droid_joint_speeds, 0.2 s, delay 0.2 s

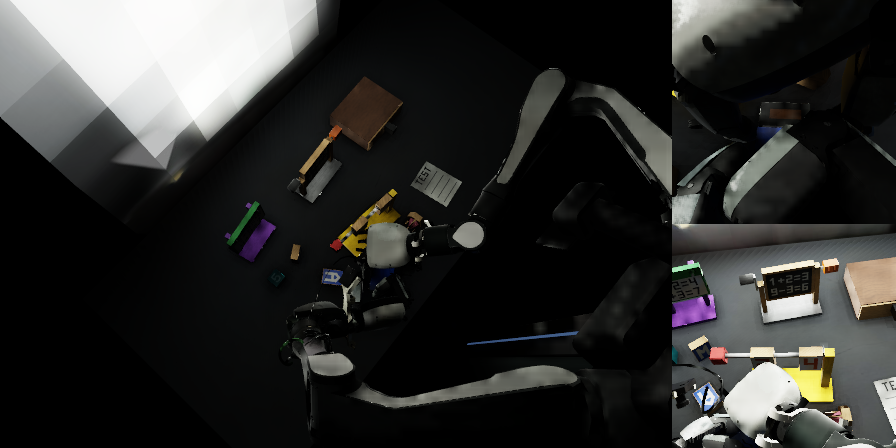R joints -34 -99 48 -104 -55 33, 288 96 14, -26 51 -82, 89 45 0, 51, tips -47 -110 67, -47 -34 73, -30 -74 2, -42 -74 -12, -52 -71 -29. L joints 75 -70 85 -92 81 -68, 277 119 17, 39 -66 -64, -86 -50 0, 50, tips 9 -107 79, 10 -32 81, 18 -73 14, 36 -72 6, 55 -70 -2. Camera 239 317 1011, 19 -21 -96, -76 -65 0

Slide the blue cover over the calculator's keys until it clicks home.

[-0.02, -0.01, 0.01, -0.02, -0.01, 0.01, 0.30, 0.000, 0.000, 0.000, 0.000, 0.000, 0.000, 0.000, 0.000, 0.000, 0.000, 0.000, 0.000, 0.000, 0.000, 0.000, -0.01, 0.01, -0.01, 0.01, -0.01, 0.00, 0.35, 0.000, 0.000, 0.000, -0.001, 0.006, 0.001, 0.000, 0.000, 0.000, 0.000, 0.000, 0.000, 0.000, 0.000, 0.000]
